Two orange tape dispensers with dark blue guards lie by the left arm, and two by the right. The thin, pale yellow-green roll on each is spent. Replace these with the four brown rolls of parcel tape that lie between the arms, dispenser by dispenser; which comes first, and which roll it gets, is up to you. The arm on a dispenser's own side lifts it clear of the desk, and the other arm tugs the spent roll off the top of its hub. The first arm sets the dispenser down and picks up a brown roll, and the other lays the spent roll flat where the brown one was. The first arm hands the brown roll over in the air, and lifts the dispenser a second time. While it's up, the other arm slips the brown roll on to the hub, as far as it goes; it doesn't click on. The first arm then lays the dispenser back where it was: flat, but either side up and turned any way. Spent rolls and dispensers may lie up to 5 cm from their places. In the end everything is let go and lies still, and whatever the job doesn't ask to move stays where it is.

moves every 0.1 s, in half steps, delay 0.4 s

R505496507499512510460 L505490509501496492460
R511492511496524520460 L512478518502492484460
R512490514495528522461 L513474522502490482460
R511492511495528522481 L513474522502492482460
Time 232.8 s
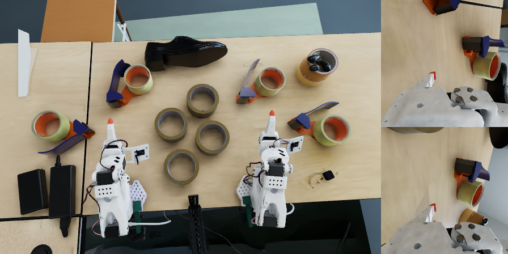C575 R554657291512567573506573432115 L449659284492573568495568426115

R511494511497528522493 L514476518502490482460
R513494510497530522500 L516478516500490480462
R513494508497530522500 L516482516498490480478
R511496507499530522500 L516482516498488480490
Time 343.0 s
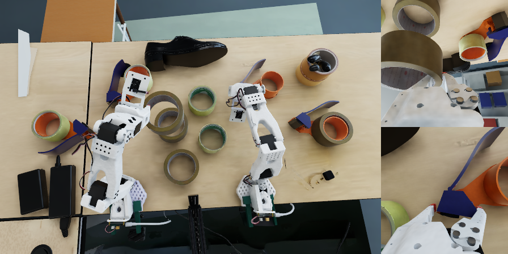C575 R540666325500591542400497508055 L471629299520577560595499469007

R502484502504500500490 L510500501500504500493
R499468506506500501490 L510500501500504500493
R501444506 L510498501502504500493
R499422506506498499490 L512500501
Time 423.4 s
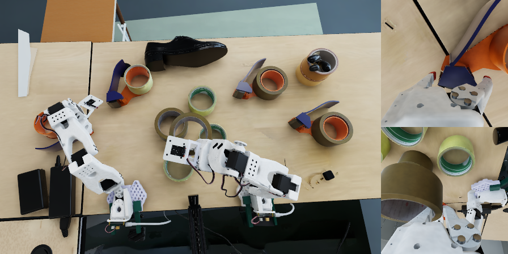C575 R497633267444580519521491597007 L421666292501600494589496454056

R496498498504494498494 L498500500500500500460
R496496498504494500494 L496484502506500503490
R496498498502494500494 L498470504509502507490
R497498496502494498494 L498448504519502512490
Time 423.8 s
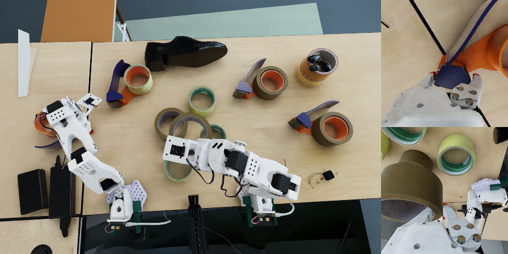C575 R496633267444580519520491598007 L420666293501600494588496453054

R497498496502492498494 L495428505530502520490
R495498495504492500494 L505436505528510520490
R497500494502492498494 L511450505522518517490
R497498494502492498494 L517464506515526512490
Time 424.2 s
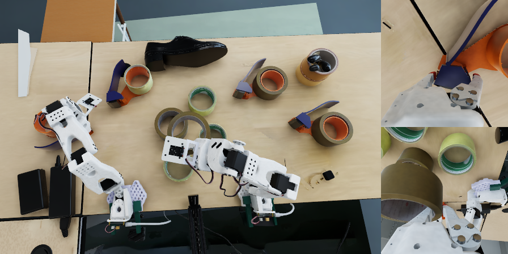C575 R496633267443580519518489598007 L420663293500600497588499453053

R497496496504492500494 L516468504513528512490
R497498496504494500494 L518474504509532511490
R497500494502492498494 L520478504507534511490
R497498496502492498494 L521482507505538511490
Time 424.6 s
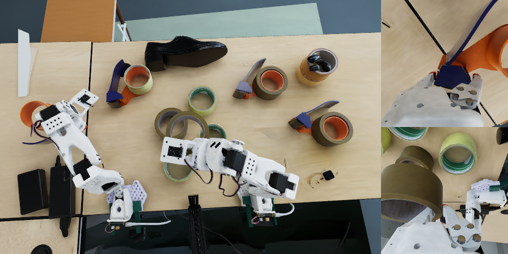C575 R495632267443580519516488598007 L421653292490599512584515448053

R495498495502494500494 L521486507503540510490
R495498495502492500494 L520488504503540510490
R497498494504492500494 L522486505503540510490
R497498494504492500494 L521486509503540510490
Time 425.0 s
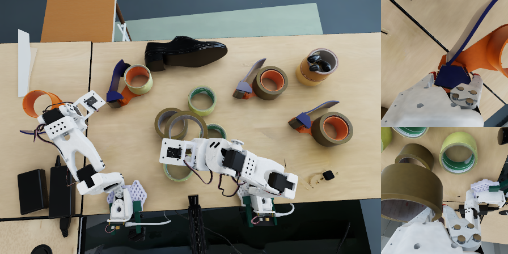C575 R495632267443580519513486598007 L424649293487598518570522432053

R497498494502494498494 L519488508503540510490
R497498496502494498494 L519488506503538510490
R497498496504494500494 L520488504503538510490
R497498496504494500494 L521488507505540511490
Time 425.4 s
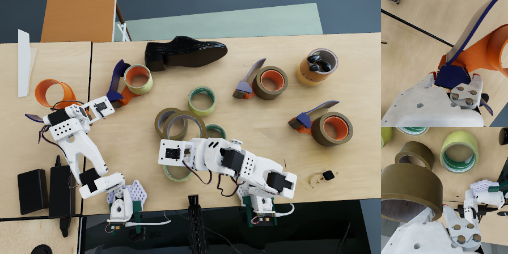C575 R494632267443580519510485598007 L428648294488597521543524413053

R497500494502492498494 L521488507503540510490
R497498494502492498494 L519488506503540510490
R496498498502494500494 L520488504505540511490
R496498498 L522486505507540511490
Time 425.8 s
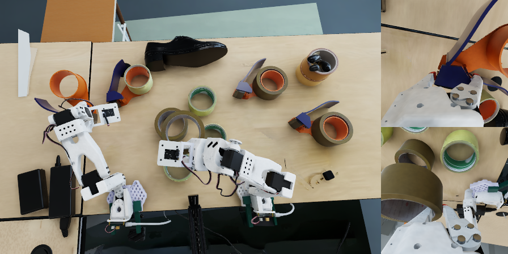C575 R494631267443580519509483598007 L432647294488597522520524405053

R498498496502494500494 L522488505505540511490
R498498498502494498494 L519486506505538511490
R496498498504494500494 L520488504505538511490
R496498500 L520488502505540511490
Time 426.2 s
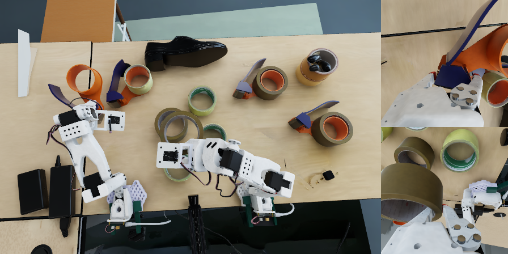C575 R493631267443580518506482598007 L436646295489596524492523403053

R498498498502496498494 L520488502505540511490
R496498500 L520488502505540511490
R496498500502496500494 L520488502505540511490
R498498500504494500494 L520488500505538511490
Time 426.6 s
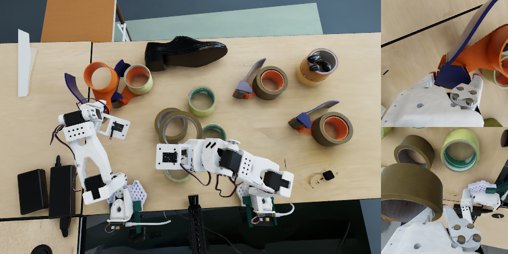C575 R493631267443580517503481598007 L439645295490596526464522409053

R498498498504494498494 L520490500507538511490
R496498498 L520490498507540511490
R496498500 L520490500505540511490
R498498500502496500494 L520488502507540511490
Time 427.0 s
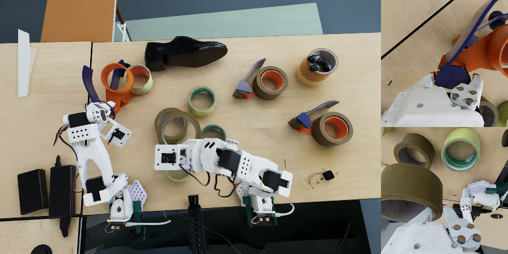C575 R492631267442580517501480598007 L443645295492595529439518423053

R498498500 L520488500507540511490
R496498500504496500494 L520488498507538511490
R496498500504494500494 L518490498505538511490
R496498500 L518492498505540511490
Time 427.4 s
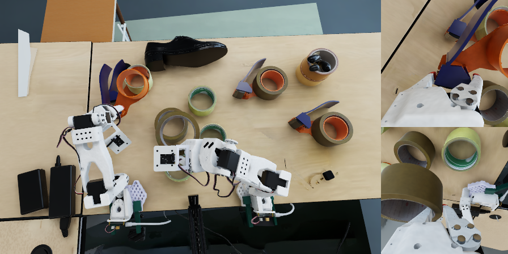C575 R492631266442580517499479598007 L447644295493595530419513442053

R494496499 L519492496507540511490
R494498499502496502494 L519492496507538511490
R496498500 L518490498507538511490
R494498501504496502494 L518492498507540511490
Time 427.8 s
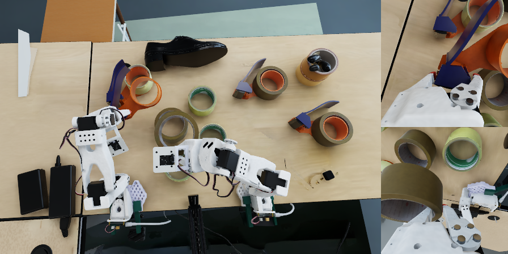C575 R492630267442580517497477597007 L450644294495594533405506470053

R492496501504496502494 L517492496507540511490
R492496501504496502494 L517492496505538511490
R492496501503496504494 L517494496505538511490
R490498501 L517496494505538511490
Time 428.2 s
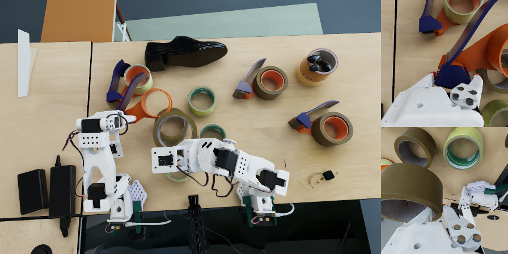C575 R491630267442579517496476597007 L454643293497594534400498497053

R490500501 L515496494503536510490
R490502501 L513498494503532508490
R490502501502496502494 L511500493501530508490
R492504503502496500494 L509502495499524508490
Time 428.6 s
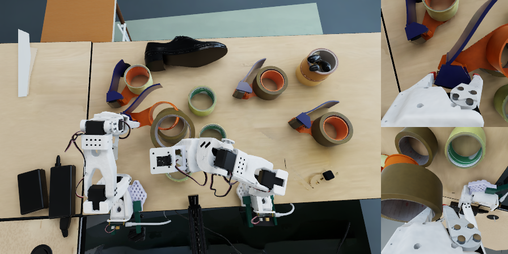C575 R490630267441579517494475597007 L456643292499594535402492520053

R492506503 L506506497497520506490
R492506503500498498494 L504510498497516506490
R492506503 L504512500498512504490
R494504501 L504508502500508502490
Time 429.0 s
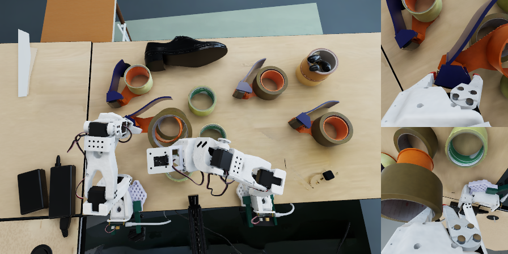C575 R488631267441579517493474596007 L458644290501594533410486541053

R496506502500500498494 L504502502
R494510501 L504498502
R494506503 L503496504
L503496504
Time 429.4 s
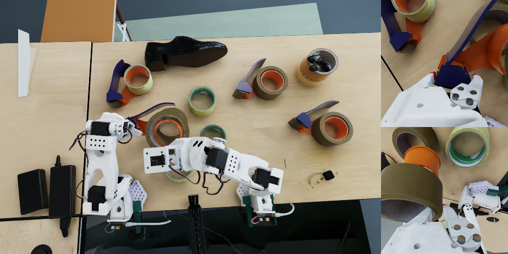C575 R487632267442579516492475596007 L458646290501595530414485549053

L502496502
hold
hold
R501506492502498514494
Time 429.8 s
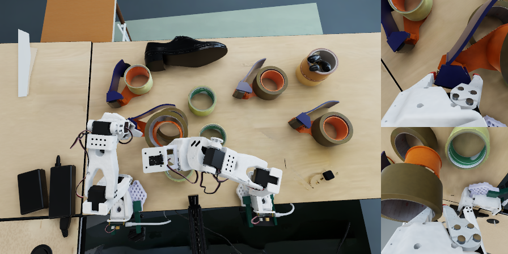C575 R486634268443581516492475597007 L459647290501596529415485550053

R504516484505496527494
R511526489507496527494
R512528501511498524494
R507526505507500511494
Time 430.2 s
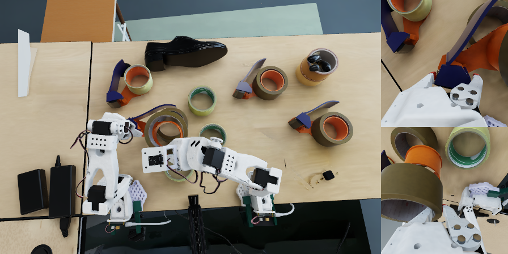C575 R486634268441579517493474596007 L459647290501596530415485551053

R503518504502502504494
R495510507
R491504511
R489506511500504502494
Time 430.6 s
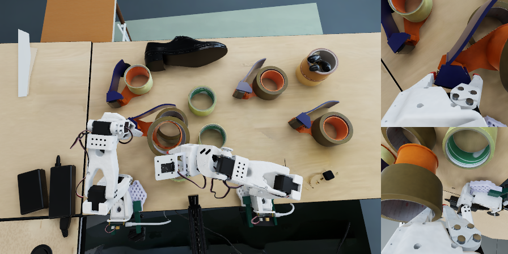C575 R487639266428567518494468595007 L459647290501595530415485551053

R489506511
R491506509497506496494
R493508507491506489494
R495512507488508482494
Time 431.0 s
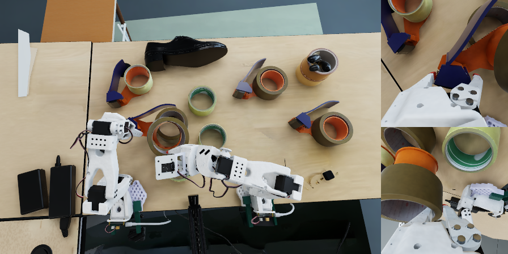C575 R486641267427566519495467594007 L459647290501595530415485551053

R497514508487510478494
R497510506490508485494
R497508506495506493494
R499512506497504496494
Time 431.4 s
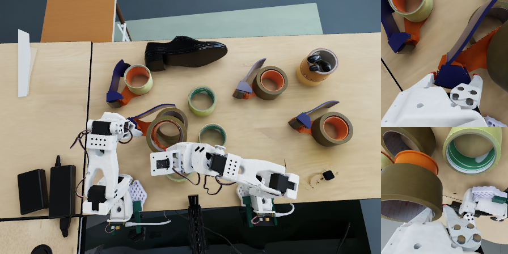C575 R484643268432571519496471596007 L459647290501595530415485551053

R499514508497504496494
R499512506
R500506504
R502502504
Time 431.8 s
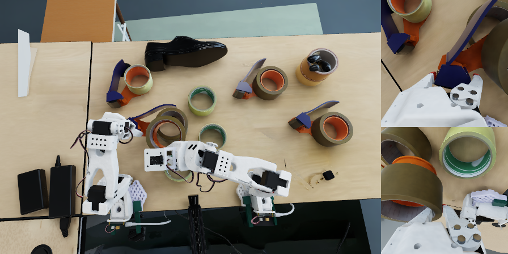C575 R484646269440578517497476597007 L459647290501595530416485551053

hold
hold
hold
hold
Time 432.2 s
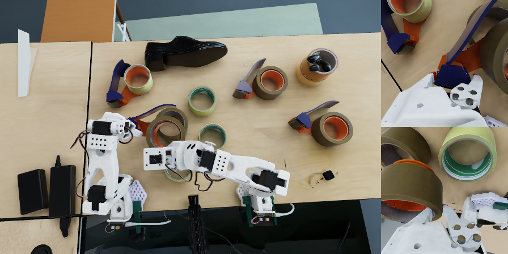C575 R484647269441579517498477597007 L459647290501595530416485551053

hold
hold
hold
hold
R502508502498500496514
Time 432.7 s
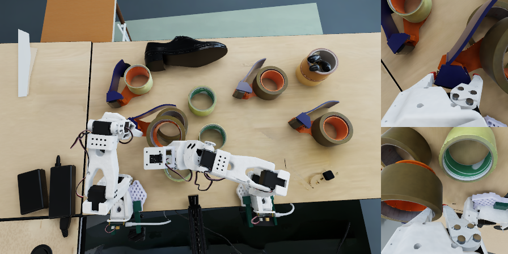C575 R484647269441579518498477597007 L459647290501595530416485551053

R503514504499500492512
R504512502499502492509
R502508498499500494500
R501498494497498494500
R501488490497498496500
R512468483
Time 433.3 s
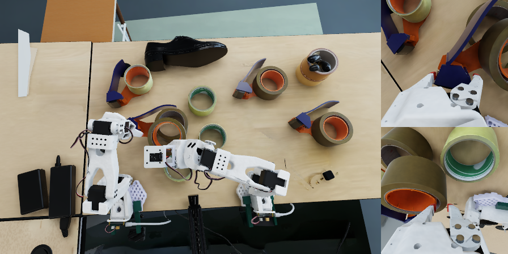C575 R484647270441579518500477597017 L459647290501595530416485552053

R522450483496498498500
R518456484
R521464491498500498500 L496496503502490498490
R529470495497504496500 L489490505507480495490
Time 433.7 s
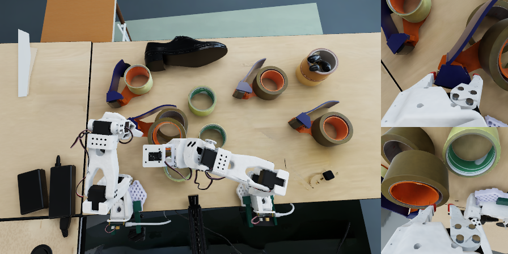C575 R484644270441579518500477597018 L459647290501595530416485552053

R526472501498508500500 L489486505507476493490
R524480505498508500500 L489484505507474493490
R521490509497510496500 L489486505505470491490
R519494510496512498500 L489488505505468491490
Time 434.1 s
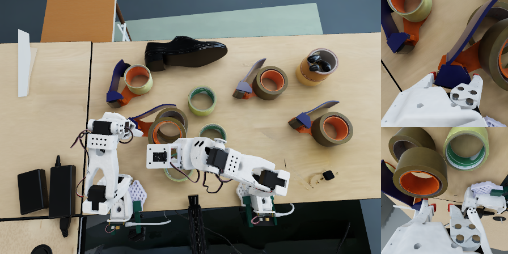C575 R489634268441579518501479598018 L459647290501595530413486548053

R516498514496514498500 L487490506505466491490
R516500514497514496500 L485492506503464490490
R516506516495514493500 L485494506503462488490
R516510518495514493500 L485496506503462488490
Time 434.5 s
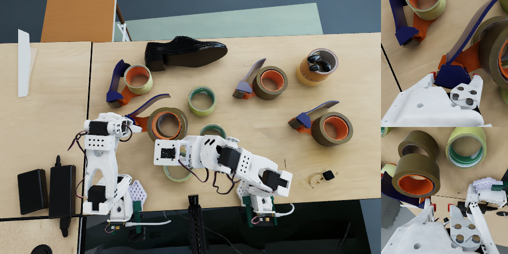C575 R492630269440578521507479598018 L457645291500594533406489531053

R514510518497514496500 L483496506501462488490
R512508518496514498500 L483498506501462488490
R512510518494516497500 L483496508503462488490
R512510518494516497500 L483496506503462488490
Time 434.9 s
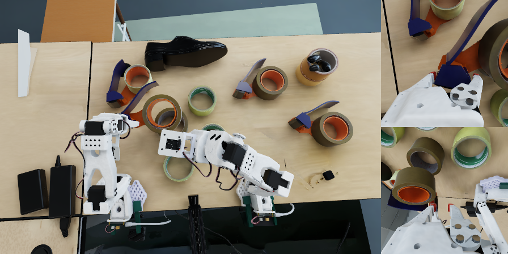C575 R494629273442577526517481597018 L455644292498594534400496506053

R514512518497514496500 L483496506503460488490
R514512518497514496500 L483496506503462488490
R514512518495514495500 L481498506501462490490
R512512518494514497500 L481498506503462490490
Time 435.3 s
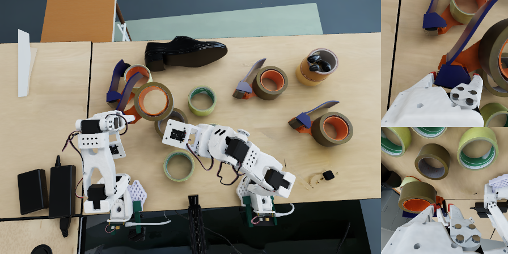C575 R497629277445578531529483594018 L451644293496595532403505475053

R514514518494514497500 L481498504503460490490
R514512518496514498500 L481496506503460490490
R514514516494514497500 L481498504503462490490
R514514514494514497500 L481496504505462491490
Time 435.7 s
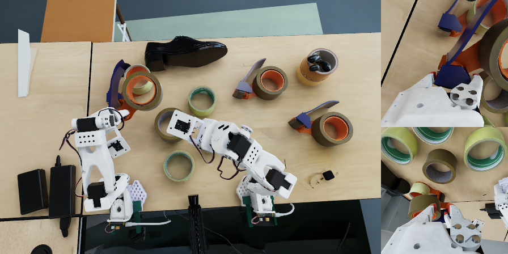C575 R499630281448578535537484592018 L449644293494595531413511452053

R516512516494514497500 L479496504505460491490
R516512516495514495500 L479500504503460490490
R516514514495514495500 L479498504505462491490
R516516514494516497500 L479496504505462493490
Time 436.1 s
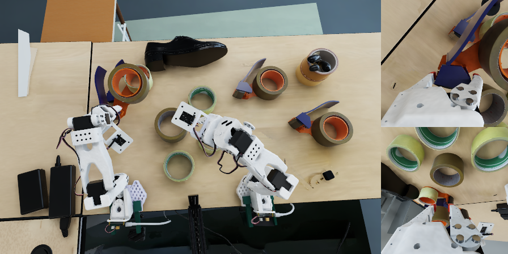C575 R502632285452579539546485587018 L445645294493596529431516429053

R518516514494516497500 L479496504507462493490
R518514514494514497500 L480496502507462493490
R518514514494514497500 L482498502505462493490
R518514514492516497500 L480498502505460493490
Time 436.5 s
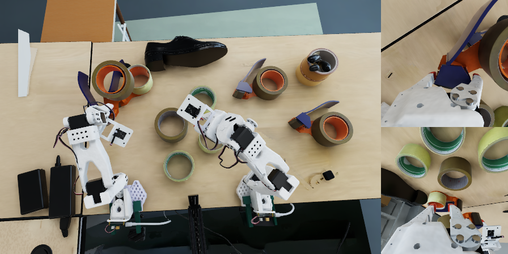C575 R505633289457580542557487582018 L441646294492596525458520411053

R519514512492516497500 L478496501507460493490
R519514512494514497500 L480496502507462493490
R519516510494514497500 L480496502505462493490
R521516511494516497500 L480496502507460493490
